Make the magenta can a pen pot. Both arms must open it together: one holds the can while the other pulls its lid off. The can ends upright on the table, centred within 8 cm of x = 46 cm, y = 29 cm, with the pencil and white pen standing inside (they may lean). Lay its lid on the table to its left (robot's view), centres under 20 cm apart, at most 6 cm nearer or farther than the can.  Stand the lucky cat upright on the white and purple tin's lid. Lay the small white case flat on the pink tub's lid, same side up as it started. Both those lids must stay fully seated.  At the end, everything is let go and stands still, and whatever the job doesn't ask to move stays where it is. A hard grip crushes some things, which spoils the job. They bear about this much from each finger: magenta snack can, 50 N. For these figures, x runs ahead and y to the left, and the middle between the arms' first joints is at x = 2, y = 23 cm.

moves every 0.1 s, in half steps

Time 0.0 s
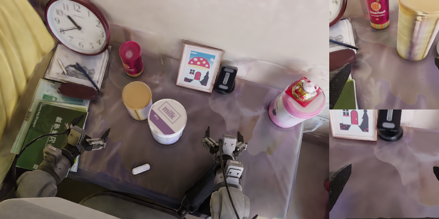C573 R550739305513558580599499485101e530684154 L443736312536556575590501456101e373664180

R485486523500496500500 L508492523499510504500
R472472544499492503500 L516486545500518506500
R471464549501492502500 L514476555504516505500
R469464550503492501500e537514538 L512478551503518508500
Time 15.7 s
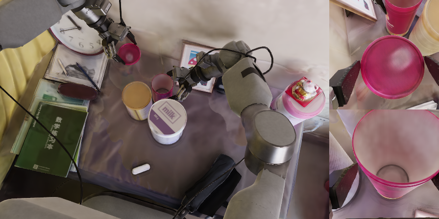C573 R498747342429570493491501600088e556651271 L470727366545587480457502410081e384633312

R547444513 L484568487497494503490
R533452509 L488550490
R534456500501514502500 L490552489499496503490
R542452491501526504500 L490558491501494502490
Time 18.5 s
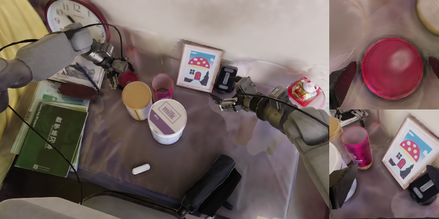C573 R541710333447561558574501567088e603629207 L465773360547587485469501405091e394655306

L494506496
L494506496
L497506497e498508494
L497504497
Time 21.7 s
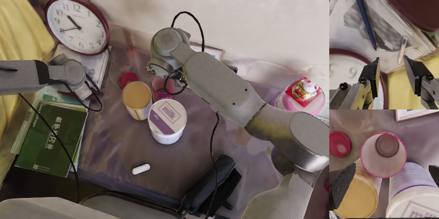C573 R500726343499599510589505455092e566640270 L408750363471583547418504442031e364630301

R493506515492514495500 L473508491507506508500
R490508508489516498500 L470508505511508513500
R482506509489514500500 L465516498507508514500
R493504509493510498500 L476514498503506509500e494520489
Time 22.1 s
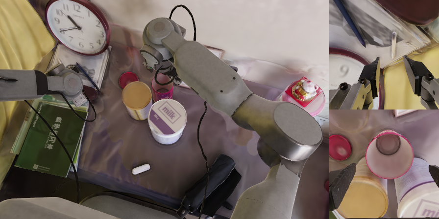C573 R498727344501600503584501446092e559640274 L403751364467578554415501447031e363631300

R498502505497506499500 L485516501502502506500e493524488
L490518502
L495516504
L498514507
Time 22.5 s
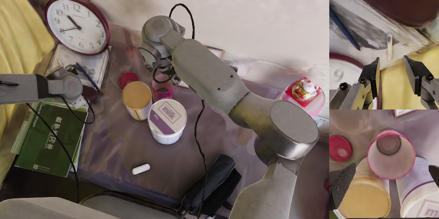C573 R498727344501600502583500445092e558640275 L401754364466577554415500447031e363635298

L498514507
L496516506e498522488
L498514505e495524487
L496508499
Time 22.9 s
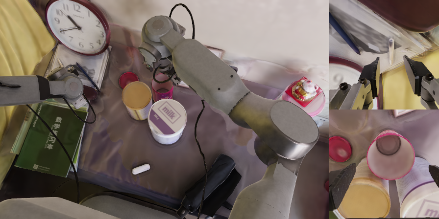C573 R498727344502600502583500445092e558640275 L401757365466577554415500447031e363638297

L496502501
hold
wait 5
R500516500500498500505
R500534500500498500505
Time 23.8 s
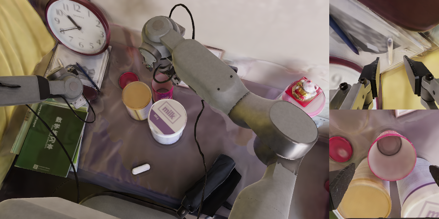C573 R497729345501600503584501445095e558641275 L400757365466577554415500447031e363638297

R501548496497500499505
R502550495
R503542497
R503536497
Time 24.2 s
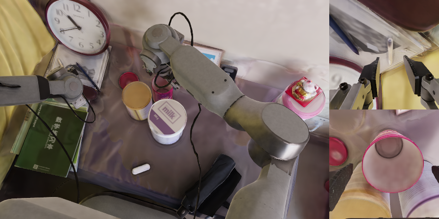C573 R498737344501600502583500445098e556644274 L400757365466577554415500447031e363638297

R502532499e491524493
R502532499e491524493
R499520498
R500506500500498500460
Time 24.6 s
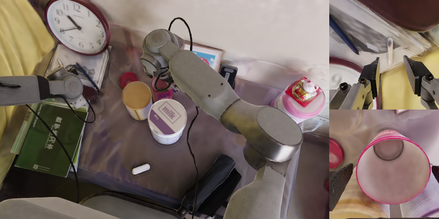C573 R498742344502600501583499445093e554648273 L400757365466577554415500447031e363638297

R500500500502498499460
R501500502502500499460
R502502499500500500460
R504502499500500500460
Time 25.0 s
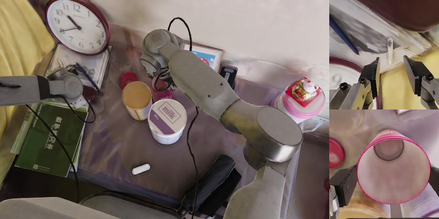C573 R497742344502600502584500445080e555648273 L400757365466577554415500447031e363638297

R502502499500500500460
R502496495
R503490490
R503492486
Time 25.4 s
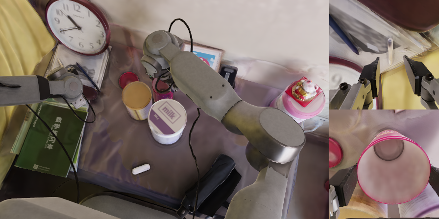C573 R498742343502600502584499445080e556647273 L400757365466577554415500447031e363638297

R502494487
R502496489
R501504491
R502510493
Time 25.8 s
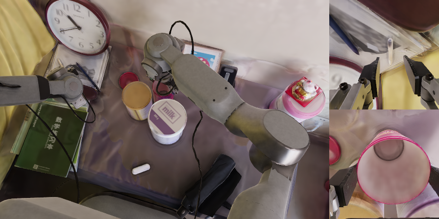C573 R498742341502600502584500445080e557648272 L400757365466577554415500447031e363638297

R501508496500500500518
R501502497500500500518
R502500499500500500516
R502500499500500500506
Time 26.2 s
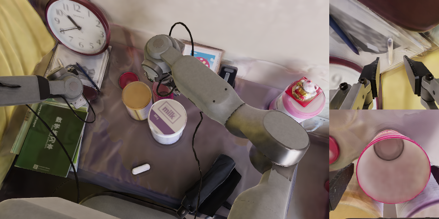C573 R498742340501600502584500445096e558648271 L400757365466577554415500447031e363638297

hold
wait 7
R500478500
R500454500
R508434504504500499500
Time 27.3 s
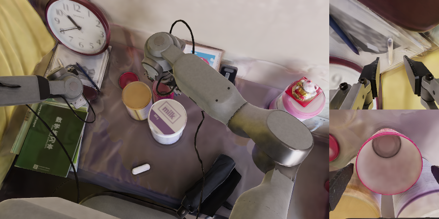C573 R499737339502600501584499445097e560646271 L400757365466577554415500447031e363638297

R518430502507500495500
R538448494512502491500 Le494512489
R554464491517502489500 Le493514488
R562476484517502488500 L495500498
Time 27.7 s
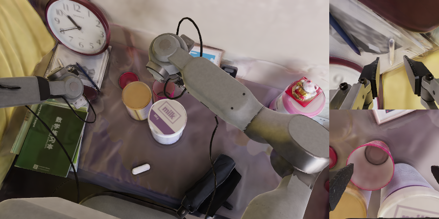C573 R509728339509599511582498443097e568641267 L401757365466577554415500447031e362640296

R560476482515502488500 L496498499
R558472483517502488500e550458473
R560472484517502488500e549448476
R563472486516500486500 L499508503501502502500e498520488
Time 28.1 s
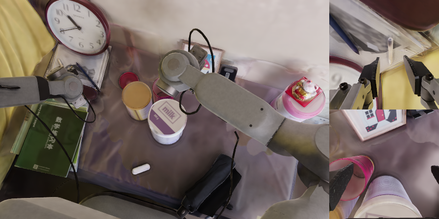C573 R522723336518596522581498441097e578635261 L400757366466576555415500447031e362640295

R565474485516502486500 L499518503e500526487
R561474482517502488500 L496526499
R561474482515502488500e540454469 L499522504
R563474481515502488500e536448470 L498520505
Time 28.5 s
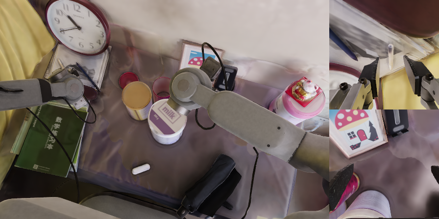C573 R536718333527591532579498439097e586629254 L399761366466576555415499448031e363644294

R565472485516502486500 L498518505
R560476482517502488500 L498520505
R551480483513502489500 L498522505e503524490
R534486488508500493500e513468484 L497518503e502522487
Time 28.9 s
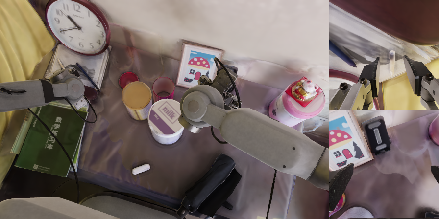C573 R547713330535584541578498437097e591624248 L399765367466576555415499448031e364646293

R511492496e504472499 L497510499500500500469
R504496501 L503502501500500500469
L502502499500500500481
L502500499500500500494
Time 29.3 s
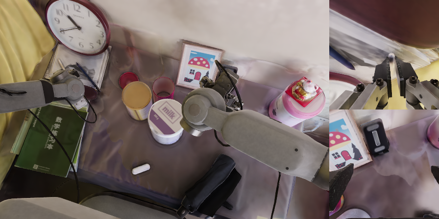C573 R548713329536583542578497438097e592621247 L398765368466576555415499448007e363647293

L502500499500500500494
L502502499500500500494
L502484499
L502472499
L502466506
Re496472512 L502476506
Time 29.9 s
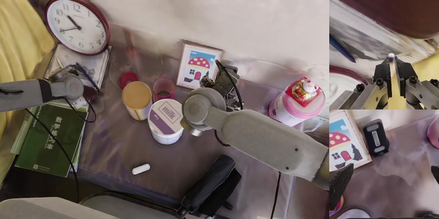C573 R548713329536584542578498438097e592621248 L399761367466576555415499448007e362645292

Re495466515 L501480504
R503496501 L501480502e490500489
L501478504e490500489
L500484500
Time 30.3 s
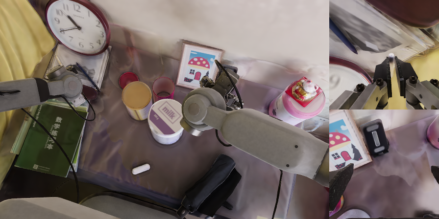C573 R549713330536583542578497438097e591617249 L399758367466576555415499448007e361645291

Re494468513 L500484500
Re493462515 L499482503
R501496502 L501486504
L501492504
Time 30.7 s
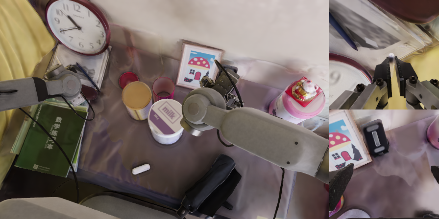C573 R549713330536583542578497438097e591614250 L399756367466576555415499448007e360644291

L499494503
L499494503
L499496503
hold
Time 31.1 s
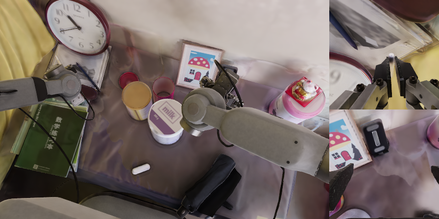C573 R548713329536583542578497438097e590613251 L399756367466576555415499448007e359644291

hold
hold
hold
L537476491488500491494
L573454480479500482494
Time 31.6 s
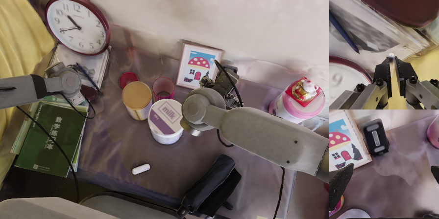C573 R548713329536583542578497438097e590613251 L403754365468581549415499447007e359642291

L600432487477502477494
L599434481475502477494
L598434483475500479494
L602436482475500479494
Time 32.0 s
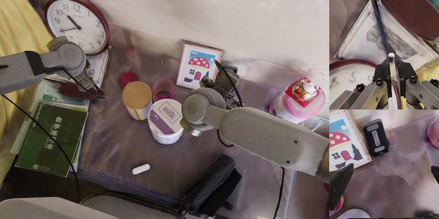C573 R548713329536583542578497438097e590613251 L422741359482593532415501447007e361639295

L604436481475502477494
L602436482475502477494
L585446488479500482494
L569456492484500485494
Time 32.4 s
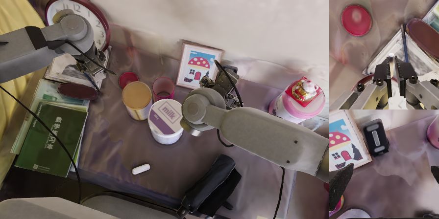C573 R548713329536583542578497438097e590613251 L441730354496599514415504448007e367637300

L562464490484500487494e527478528
L541476496489500493494e520472525
L539478496489500493494
L551476483484500491494
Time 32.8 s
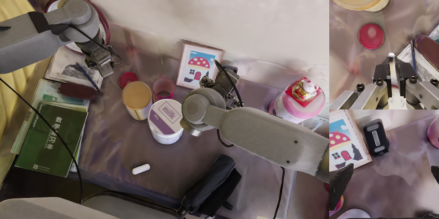C573 R548713329536583542578497438097e590613251 L451724351503600504415505447007e371634305

L563466486483502489494
L545476494490500491494e521470522
L542478498490500491494e521464522
L545476490485502493494
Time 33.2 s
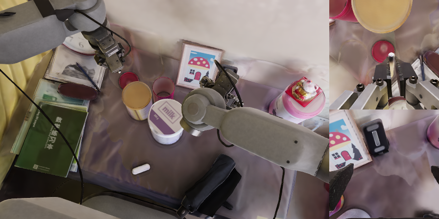C573 R548713329536583542578497438097e590613251 L462718348510599494415506447007e376630309

L561472486483502489494
L542482493489500493494
L544482492489500493494e531470521
L558478485484502491494e541464525
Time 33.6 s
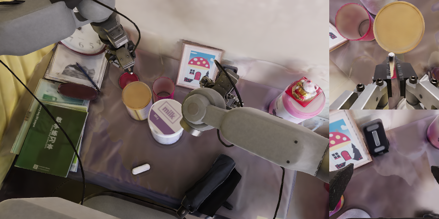C573 R548713329536583542578497438097e590613251 L473713344517597483415506448007e383628312

L562478488485504493494
L538488494490500495494
L544498492490502497494
L561502486487506498494e561482522
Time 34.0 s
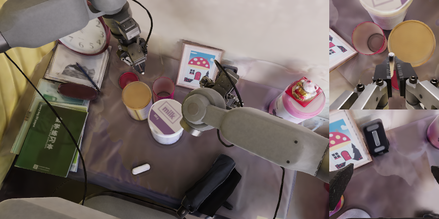C573 R548713329536583542578497438097e590613251 L484711342520594474414505449007e391626316

L575504479484508497494e577478525
L537506497494504500494
L535520496494504500494
L549534488489506500494
